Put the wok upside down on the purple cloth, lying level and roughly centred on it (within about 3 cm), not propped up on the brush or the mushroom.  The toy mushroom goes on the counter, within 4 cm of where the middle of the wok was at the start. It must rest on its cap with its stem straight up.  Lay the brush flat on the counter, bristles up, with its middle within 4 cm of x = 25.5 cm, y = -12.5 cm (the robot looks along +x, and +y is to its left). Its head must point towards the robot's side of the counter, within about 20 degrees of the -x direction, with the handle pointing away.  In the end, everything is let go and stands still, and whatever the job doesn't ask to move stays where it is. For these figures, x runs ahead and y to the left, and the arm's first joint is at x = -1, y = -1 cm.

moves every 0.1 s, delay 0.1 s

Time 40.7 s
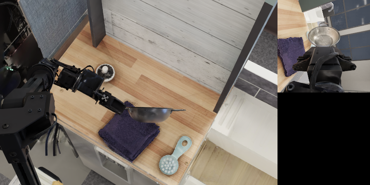C565 R490683324587524457482597517036

R500503502454488521500
R500503502455488521500
R501504501455488521500
R501504502455488521500
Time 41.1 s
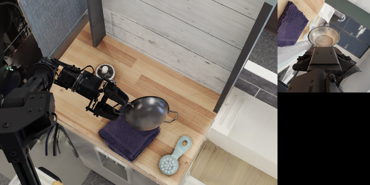C565 R490683324587524458455573448036

R501504502454488521500
R500504501454488521500
R501503501455488521500
R501510501474494512500
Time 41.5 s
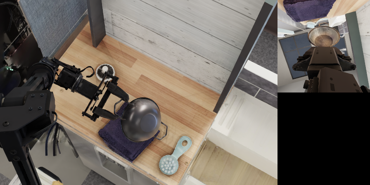C565 R490683325588525459456506410036

R501516501494499502500
R499520501
R498521501500501501500
R495519504501501503500
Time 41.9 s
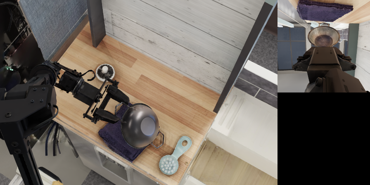C565 R490689324587523457456499410036

R491517506502500504500
R489518506503500505500
R488520507503499506500
R489521507503499506500
